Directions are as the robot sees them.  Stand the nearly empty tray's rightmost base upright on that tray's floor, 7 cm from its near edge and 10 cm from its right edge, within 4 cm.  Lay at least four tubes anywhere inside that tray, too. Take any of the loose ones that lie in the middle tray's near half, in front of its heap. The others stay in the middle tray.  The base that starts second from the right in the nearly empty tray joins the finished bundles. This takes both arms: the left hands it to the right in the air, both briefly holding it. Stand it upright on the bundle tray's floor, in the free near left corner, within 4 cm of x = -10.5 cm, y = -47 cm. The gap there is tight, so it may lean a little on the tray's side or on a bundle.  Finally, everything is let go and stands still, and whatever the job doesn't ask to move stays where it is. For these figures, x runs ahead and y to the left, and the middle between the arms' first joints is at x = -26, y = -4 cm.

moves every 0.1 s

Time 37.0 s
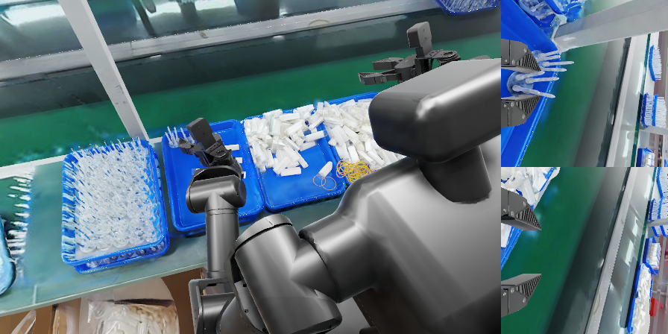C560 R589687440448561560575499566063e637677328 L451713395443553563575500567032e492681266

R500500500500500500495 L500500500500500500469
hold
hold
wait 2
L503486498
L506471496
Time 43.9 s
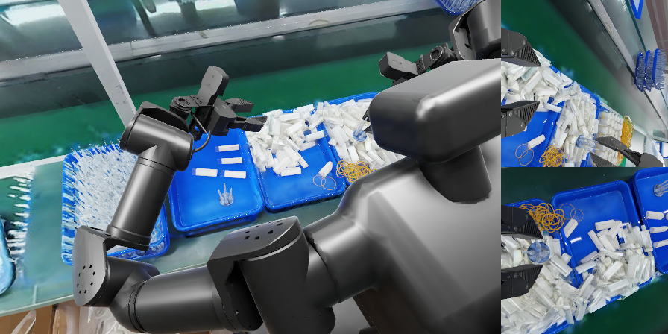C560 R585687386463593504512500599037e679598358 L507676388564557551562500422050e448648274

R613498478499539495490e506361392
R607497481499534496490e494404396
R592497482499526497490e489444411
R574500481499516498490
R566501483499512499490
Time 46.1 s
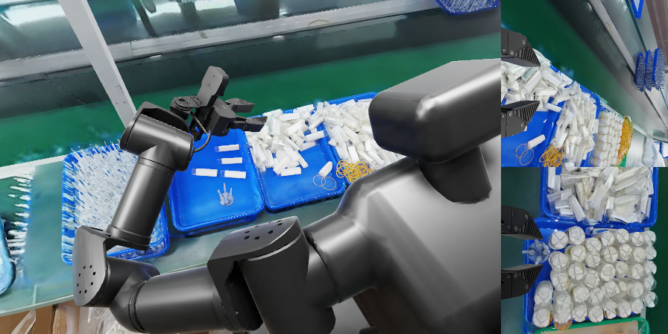C560 R652693373491594533596499529037e678563303 L507676388564557551562500422050e448648274

R498527500
R498528499
R499528499
R499523501
R499519502
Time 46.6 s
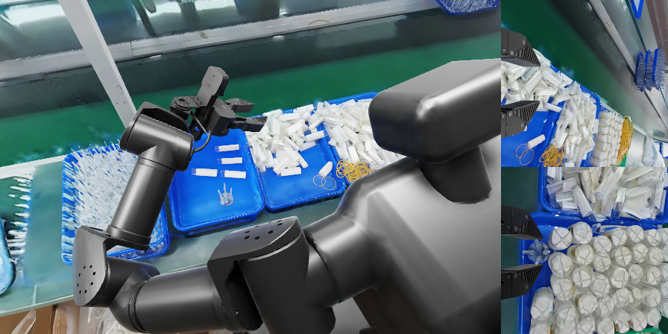C560 R652705374491594533596499529037e685573311 L507676388564557551562500422050e448648274

R499514502
R500510500
R500505500
R501502500
hold
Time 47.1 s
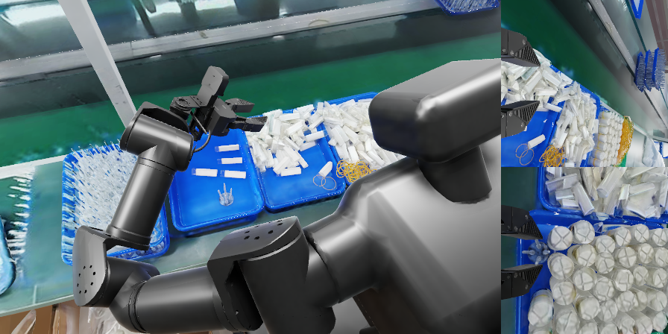C560 R651709374490594533596500529037e687576314 L507676388564557551562500422050e448648274

hold
R500501501
R500502501
R500503500
R501503500
R501503500
R500502500
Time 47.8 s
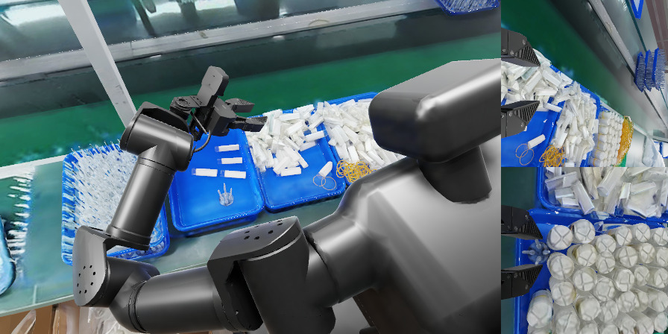C560 R651710374490594533596500529037e687577314 L507676388564557551562500422050e448648274

R500502500
R500503500
R501503499
R500503499
R500503499
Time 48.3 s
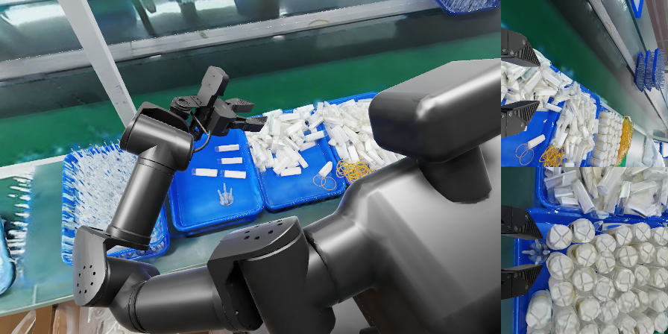C560 R651711374491594533596499529037e688578315 L507676388564557551562500422050e448648274

R500500500
hold
hold
hold
hold
R500501500500500500520
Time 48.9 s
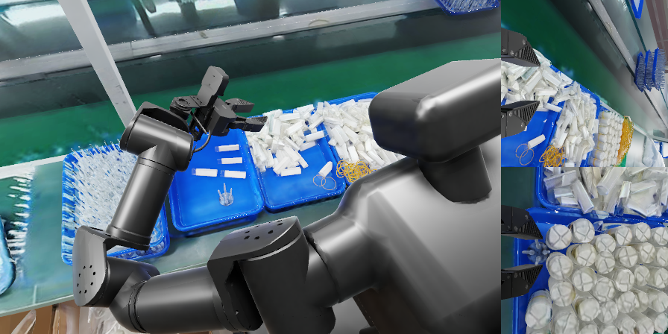C560 R651711374491594533596500529038e688578315 L507676388564557551562500422050e448648274

R500501500500500500520
R500500500500500500518
R500500500500500500508
hold
hold
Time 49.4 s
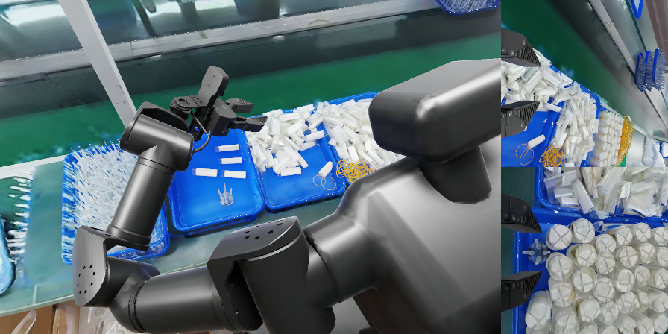C560 R651711374490594533596500529056e687577314 L507676388564557551562500422050e448648274

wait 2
R500487500
R501473499
R503462497
R504458495
R505463495
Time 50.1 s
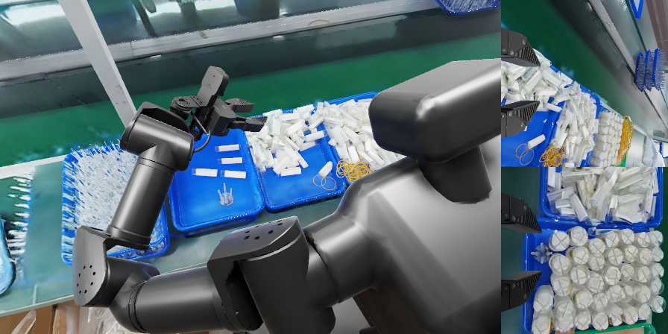C560 R652695373490594533596501529056e680566305 L507676388564557551562500422050e448648274

R506470495
R504484497
R502495500
hold
hold
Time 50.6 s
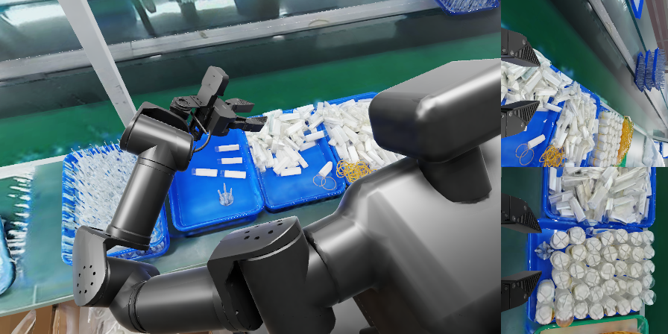C560 R653689372490594533596500529056e675560300 L507676388564557551562500422050e448648274

hold
hold
hold
hold
hold
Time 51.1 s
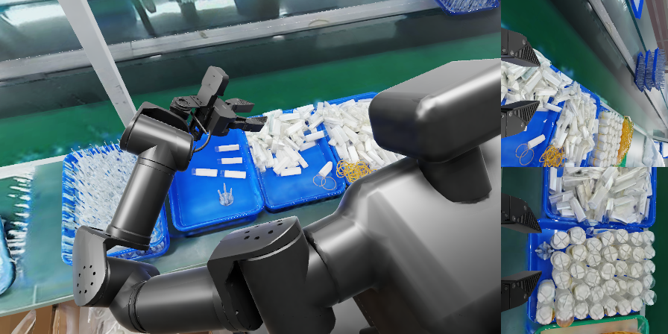C560 R653689372490594533596500529056e675560300 L507676388564557551562500422050e448648274

hold
hold
hold
hold
hold
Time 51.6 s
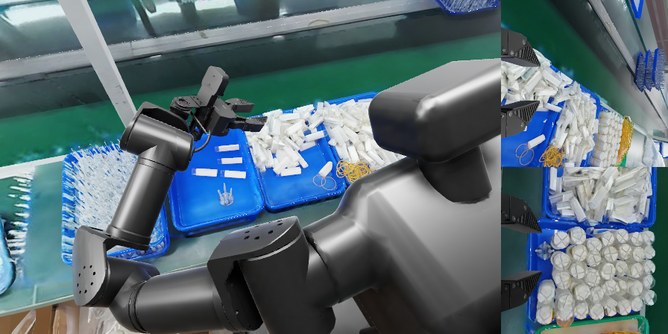C560 R653689372490594533596500529056e675560300 L507676388564557551562500422050e448648274

done
